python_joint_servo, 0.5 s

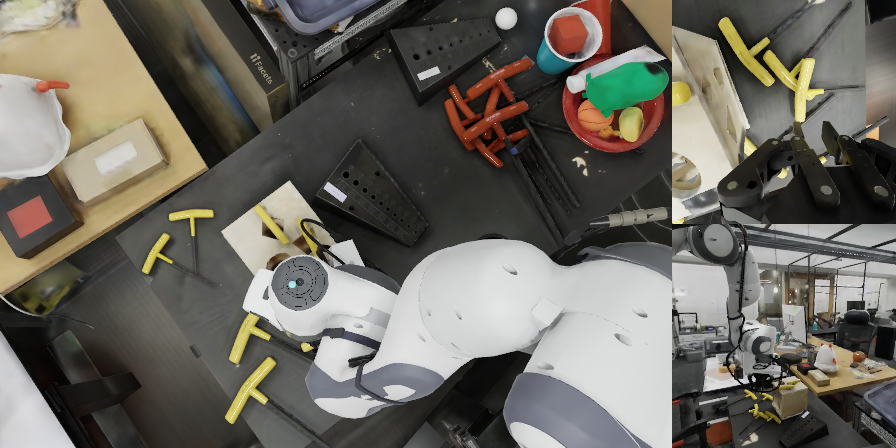R joints -13 46 20 -123 -23 158 -43, 487 125 112, -14 11 -98, -89 41 17, 28. Camera 474 108 1387, 8 -11 -99, -74 -67 1
arm.servo_j([-0.224, 0.804, 0.349, -2.142, -0.395, 2.755, -0.742])
arm.gripper.move(0.028)

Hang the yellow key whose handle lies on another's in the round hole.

arm.servo_j([-0.094, 0.831, 0.246, -2.151, -0.475, 2.845, -0.686])
